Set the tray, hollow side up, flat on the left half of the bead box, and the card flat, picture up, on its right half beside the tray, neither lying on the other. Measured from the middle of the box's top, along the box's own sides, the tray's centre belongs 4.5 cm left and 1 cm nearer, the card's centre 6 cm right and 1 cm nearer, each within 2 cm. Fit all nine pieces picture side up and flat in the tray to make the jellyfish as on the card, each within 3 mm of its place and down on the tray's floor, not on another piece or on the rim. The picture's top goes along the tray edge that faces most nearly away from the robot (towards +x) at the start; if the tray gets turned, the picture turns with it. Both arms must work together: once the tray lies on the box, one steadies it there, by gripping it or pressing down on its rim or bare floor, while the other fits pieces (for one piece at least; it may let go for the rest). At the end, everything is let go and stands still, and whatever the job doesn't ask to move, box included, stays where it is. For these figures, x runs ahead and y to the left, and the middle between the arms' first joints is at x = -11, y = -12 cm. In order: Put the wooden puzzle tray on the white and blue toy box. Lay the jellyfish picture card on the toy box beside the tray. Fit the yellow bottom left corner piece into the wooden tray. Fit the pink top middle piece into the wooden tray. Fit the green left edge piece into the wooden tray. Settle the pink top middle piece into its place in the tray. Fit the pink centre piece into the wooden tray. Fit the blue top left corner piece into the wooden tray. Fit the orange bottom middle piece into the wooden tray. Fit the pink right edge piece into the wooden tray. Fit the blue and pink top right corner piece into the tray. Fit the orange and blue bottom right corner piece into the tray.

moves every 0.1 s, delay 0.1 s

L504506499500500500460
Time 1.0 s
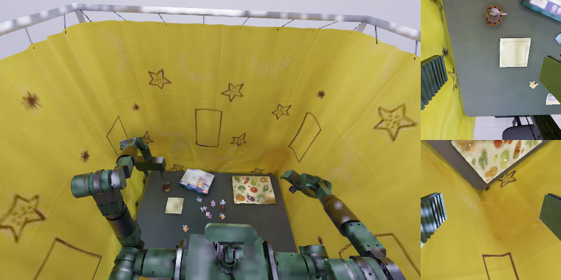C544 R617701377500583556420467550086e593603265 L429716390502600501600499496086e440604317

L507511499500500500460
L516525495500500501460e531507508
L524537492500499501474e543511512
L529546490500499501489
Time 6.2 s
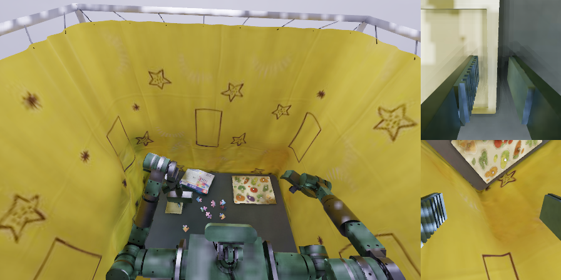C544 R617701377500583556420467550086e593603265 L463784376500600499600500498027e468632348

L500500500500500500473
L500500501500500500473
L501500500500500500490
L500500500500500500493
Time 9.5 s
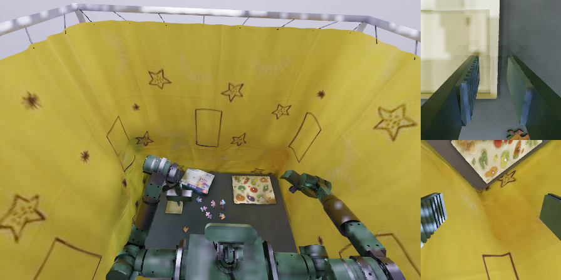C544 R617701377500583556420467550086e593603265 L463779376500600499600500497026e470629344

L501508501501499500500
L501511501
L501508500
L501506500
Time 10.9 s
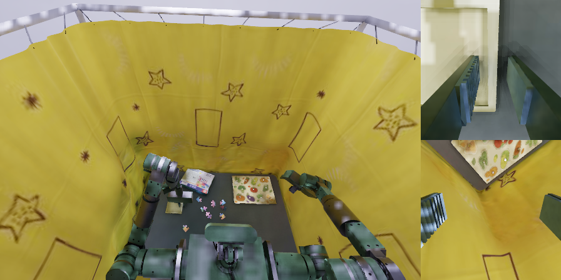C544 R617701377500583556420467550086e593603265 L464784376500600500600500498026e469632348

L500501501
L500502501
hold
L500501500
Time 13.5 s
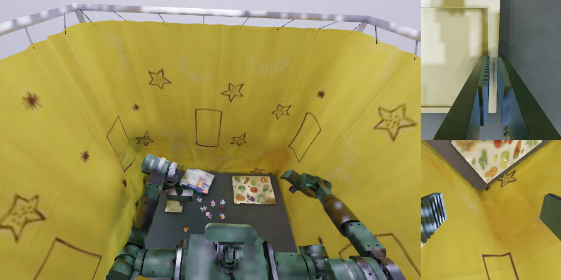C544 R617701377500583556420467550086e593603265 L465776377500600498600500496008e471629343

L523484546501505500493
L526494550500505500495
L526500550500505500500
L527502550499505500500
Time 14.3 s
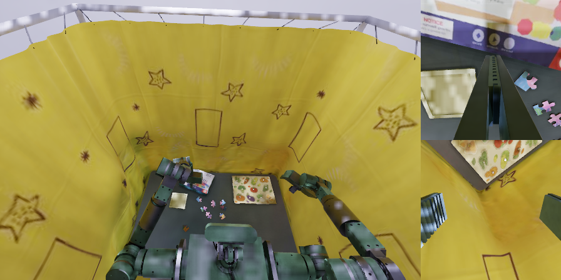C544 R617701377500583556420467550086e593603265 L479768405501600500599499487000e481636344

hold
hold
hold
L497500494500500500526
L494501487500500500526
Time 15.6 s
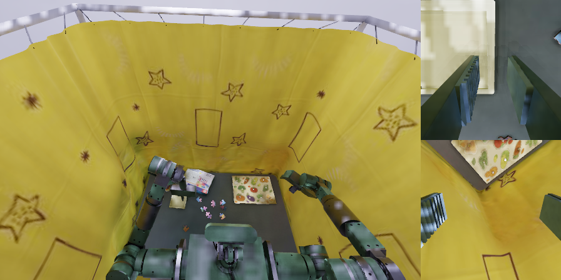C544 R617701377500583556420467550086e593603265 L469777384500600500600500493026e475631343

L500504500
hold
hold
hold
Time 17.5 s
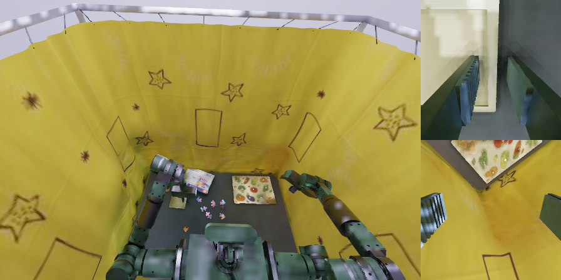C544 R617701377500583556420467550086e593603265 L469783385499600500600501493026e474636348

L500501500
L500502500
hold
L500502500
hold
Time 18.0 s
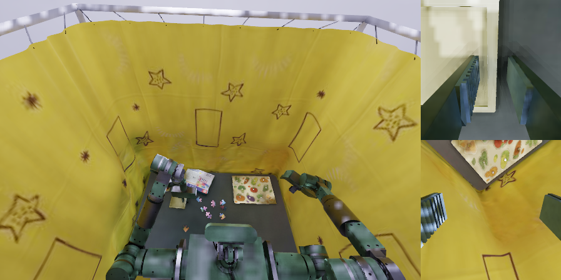C544 R617701377500583556420467550086e593603265 L469784384499600499600501493026e474636348

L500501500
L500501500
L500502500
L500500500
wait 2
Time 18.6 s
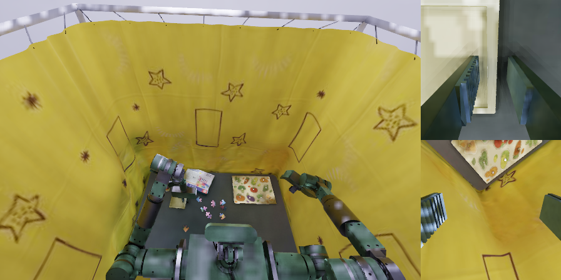C544 R617701377500583556420467550086e593603265 L469784384500600499600500494026e474636348

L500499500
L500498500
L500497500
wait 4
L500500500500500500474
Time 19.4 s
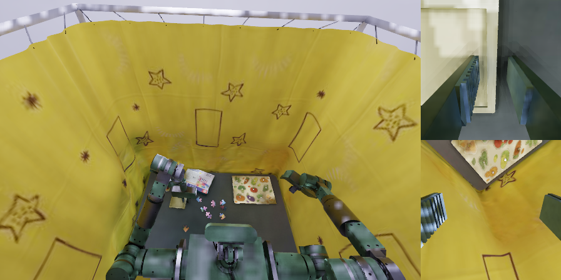C544 R617701377500583556420467550086e593603265 L469784385500600500600500494026e474636348

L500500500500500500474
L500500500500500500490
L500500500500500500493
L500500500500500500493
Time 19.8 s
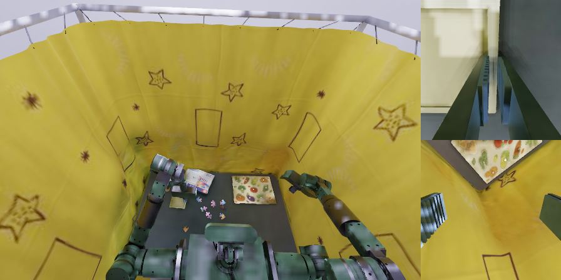C544 R617701377500583556420467550086e593603265 L469784385500600500600500494008e474635347

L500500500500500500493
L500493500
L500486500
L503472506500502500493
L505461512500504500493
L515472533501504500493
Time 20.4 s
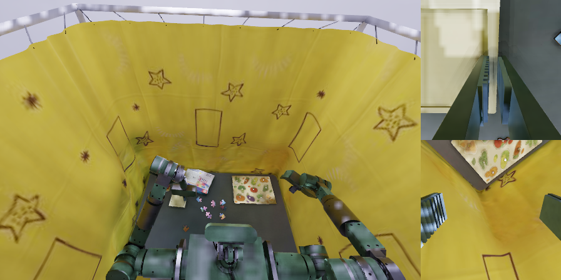C544 R617701377500583556420467550086e593603265 L470775385500600498600500491008e477633344

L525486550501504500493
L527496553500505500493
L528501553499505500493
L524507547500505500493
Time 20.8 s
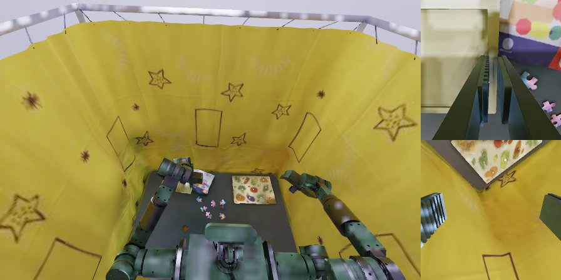C544 R617701377500583556420467550086e593603265 L481768407500600500599500485008e482638345

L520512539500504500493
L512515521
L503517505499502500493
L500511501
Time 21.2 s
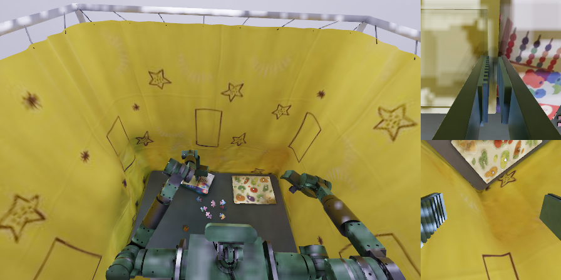C544 R617701377500583556420467550086e593603265 L488773420500600500598500480008e484649353

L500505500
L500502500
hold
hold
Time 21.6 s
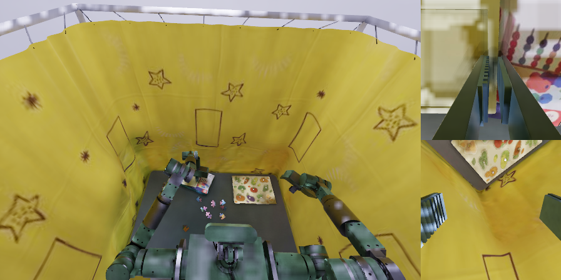C544 R617701377500583556420467550086e593603265 L488775420500600499598500479008e484651354

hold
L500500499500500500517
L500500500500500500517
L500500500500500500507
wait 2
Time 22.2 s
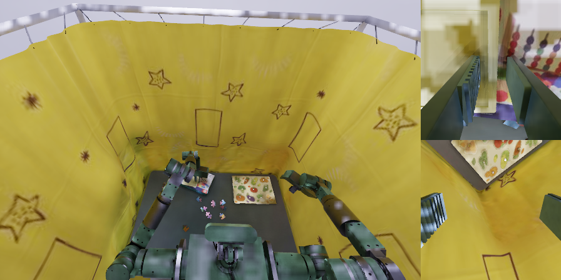C544 R617701377500583556420467550086e593603265 L488775420500600499598500479024e484651354

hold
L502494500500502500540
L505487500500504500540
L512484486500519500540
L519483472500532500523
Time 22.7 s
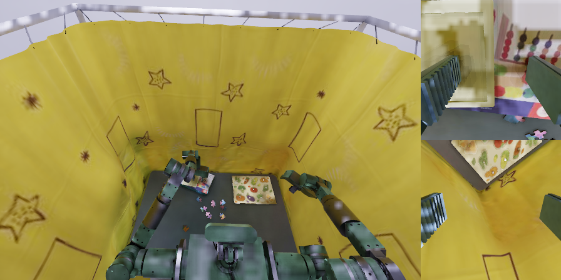C544 R617701377500583556420467550086e593603265 L489772419500600499596500471069e483648352

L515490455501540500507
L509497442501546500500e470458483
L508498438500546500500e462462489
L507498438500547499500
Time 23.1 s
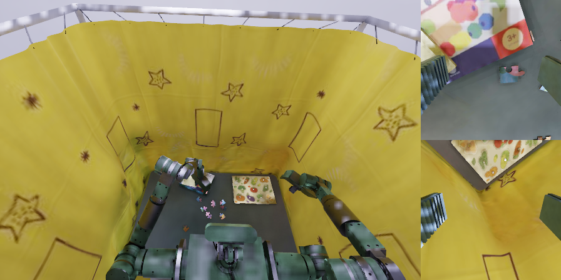C544 R617701377500583556420467550086e593603265 L495769397499600500559500419083e477635345

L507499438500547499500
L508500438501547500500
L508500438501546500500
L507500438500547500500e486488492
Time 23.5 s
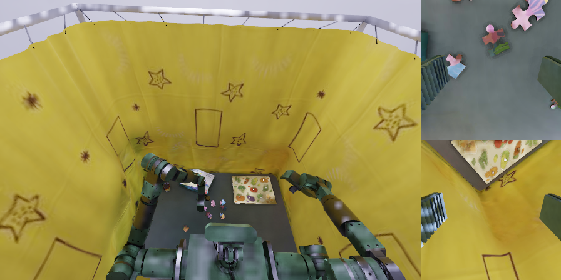C544 R617701377500583556420467550086e593603265 L498770369499600500489500401083e468625339

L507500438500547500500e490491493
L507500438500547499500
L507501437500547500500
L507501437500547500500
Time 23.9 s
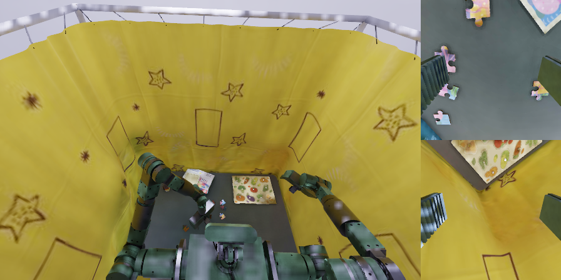C544 R617701377500583556420467550086e593603265 L501769342501600500425501433083e466621335

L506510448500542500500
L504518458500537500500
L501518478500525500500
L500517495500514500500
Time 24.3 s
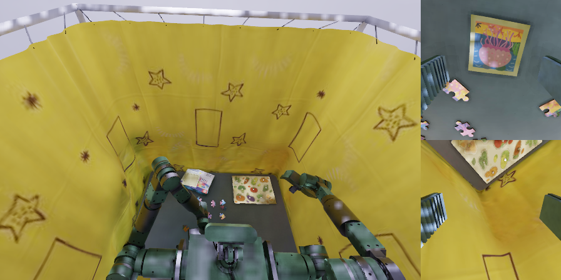C544 R617701377500583556420467550086e593603265 L502774321501600500401501487083e474622330

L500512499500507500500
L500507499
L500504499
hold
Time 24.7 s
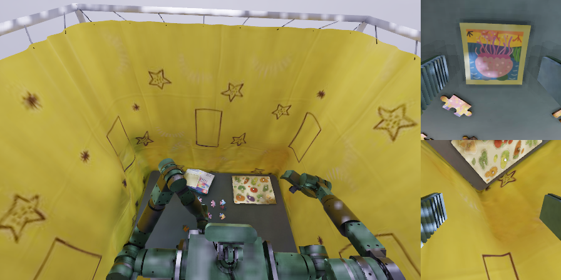C544 R617701377500583556420467550086e593603265 L502779320501600500400501497083e479625330

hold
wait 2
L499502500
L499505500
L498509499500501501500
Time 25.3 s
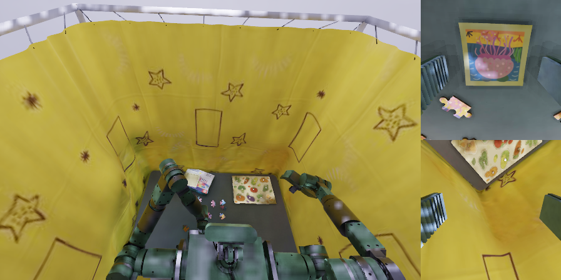C544 R617701377500583556420467550086e593603265 L503779321501600500400501497083e480626330

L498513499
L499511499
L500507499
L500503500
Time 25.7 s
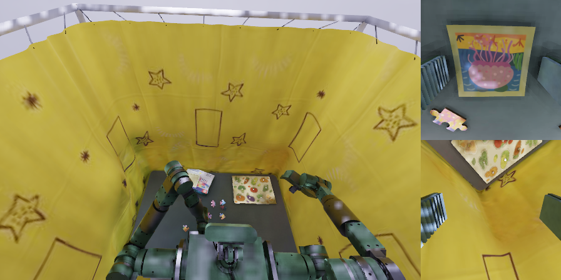C544 R617701377500583556420467550086e593603265 L502784320500600500400500498083e484629330

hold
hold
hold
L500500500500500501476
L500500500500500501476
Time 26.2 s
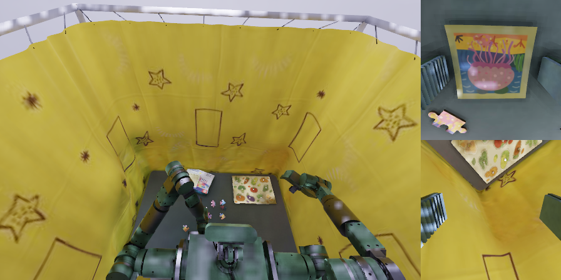C544 R617701377500583556420467550086e593603265 L502784320500600500400500498076e485630331

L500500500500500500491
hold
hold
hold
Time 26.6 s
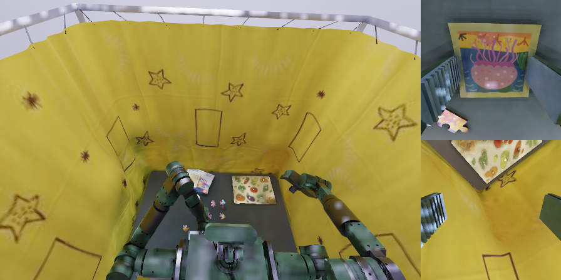C544 R617701377500583556420467550086e593603265 L502784320500600501400500498060e484629331

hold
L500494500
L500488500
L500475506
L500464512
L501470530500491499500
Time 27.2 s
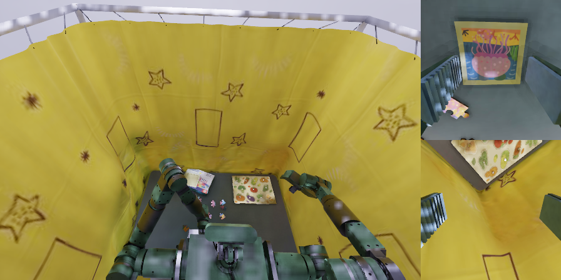C544 R617701377500583556420467550086e593603265 L501777321499600500400499498060e477626332

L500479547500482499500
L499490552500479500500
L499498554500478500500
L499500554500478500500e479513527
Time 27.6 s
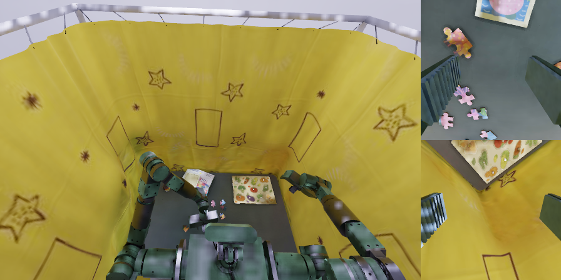C544 R617701377500583556420467550086e593603265 L502769341500600501404500473060e462623339

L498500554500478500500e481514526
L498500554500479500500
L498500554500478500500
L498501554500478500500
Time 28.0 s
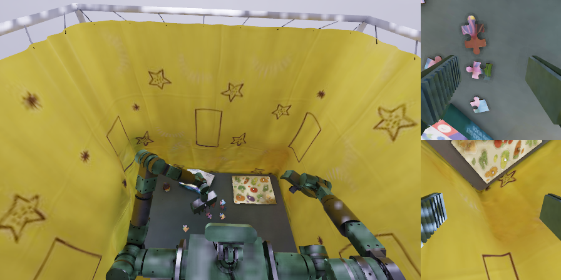C544 R617701377500583556420467550086e593603265 L502769366499600501418500442060e456628348

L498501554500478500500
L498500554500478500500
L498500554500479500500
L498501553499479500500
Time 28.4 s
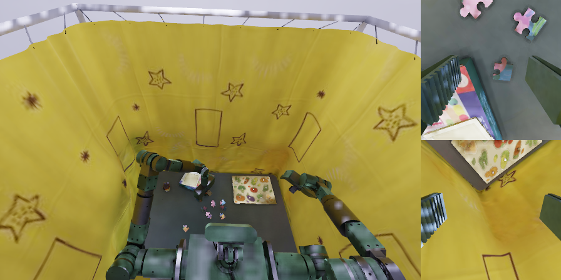C544 R617701377500583556420467550086e593603265 L501769387499600501439500421060e456634354

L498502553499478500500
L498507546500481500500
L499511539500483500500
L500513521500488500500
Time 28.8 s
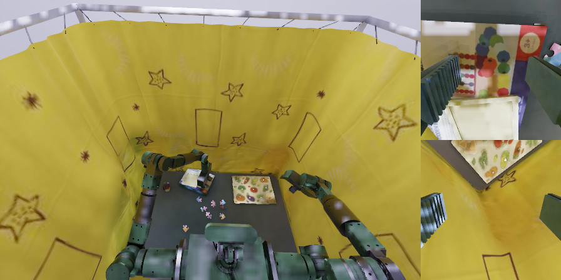C544 R617701377500583556420467550086e593603265 L501770412500600501471500404060e458644362

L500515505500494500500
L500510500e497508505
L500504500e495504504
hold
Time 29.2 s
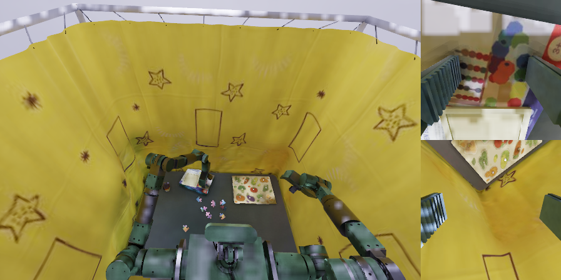C544 R617701377500583556420467550086e593603265 L501775415499600500479500402060e460649365

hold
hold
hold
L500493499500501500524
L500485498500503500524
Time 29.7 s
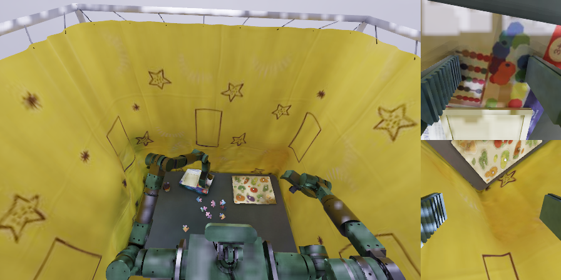C544 R617701377500583556420467550086e593603265 L501775415499600500479500402068e459649365

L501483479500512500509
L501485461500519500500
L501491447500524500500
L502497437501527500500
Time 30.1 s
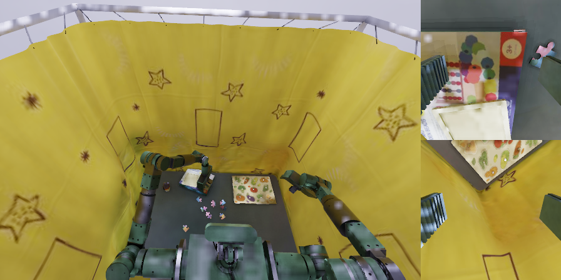C544 R617701377500583556420467550086e593603265 L501769403499600499459499409084e456641360

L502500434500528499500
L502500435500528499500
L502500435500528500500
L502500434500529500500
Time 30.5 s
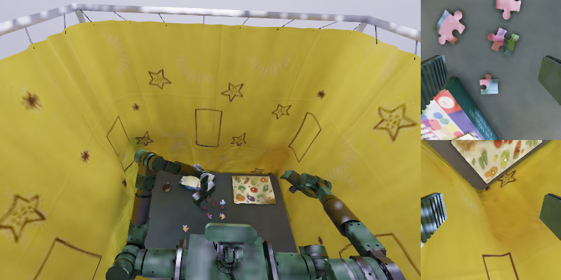C544 R617701377500583556420467550086e593603265 L501769374500600500425500434084e454631353

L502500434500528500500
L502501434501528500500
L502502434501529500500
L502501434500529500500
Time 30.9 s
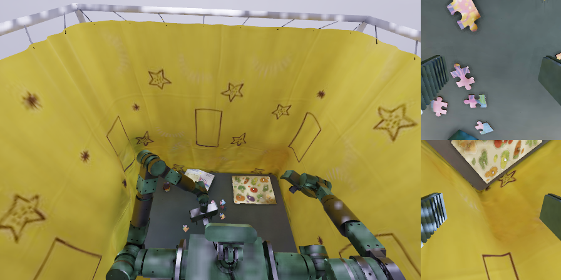C544 R617701377500583556420467550086e593603265 L502770344500600500404500472084e459626344

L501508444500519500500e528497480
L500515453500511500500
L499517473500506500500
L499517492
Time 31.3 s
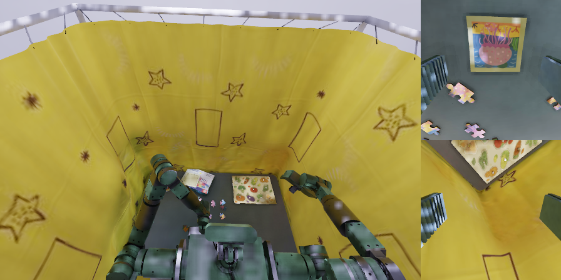C544 R617701377500583556420467550086e593603265 L503773322501600500400501497084e470624336

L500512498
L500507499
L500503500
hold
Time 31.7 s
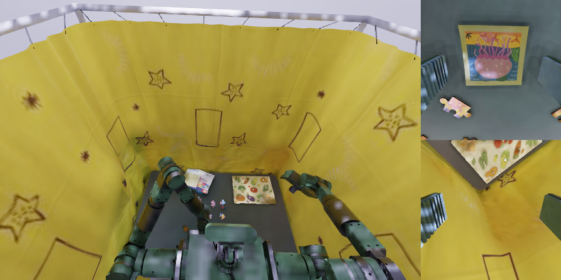C544 R617701377500583556420467550086e593603265 L502778320500600500400500499084e477627334

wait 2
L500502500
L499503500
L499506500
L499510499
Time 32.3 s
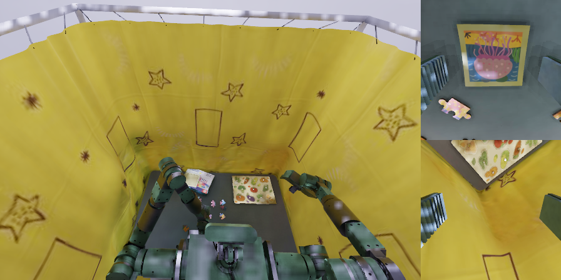C544 R617701377500583556420467550086e593603265 L502780320500600500400500499084e478627334

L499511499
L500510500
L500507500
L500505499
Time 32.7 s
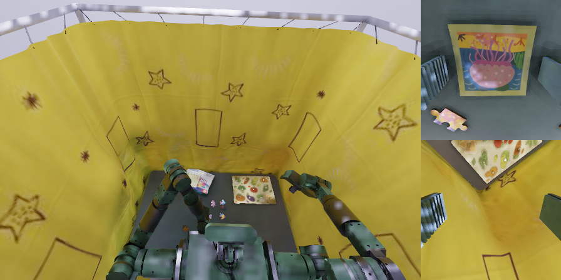C544 R617701377500583556420467550086e593603265 L502784320500600500400500499084e482630334

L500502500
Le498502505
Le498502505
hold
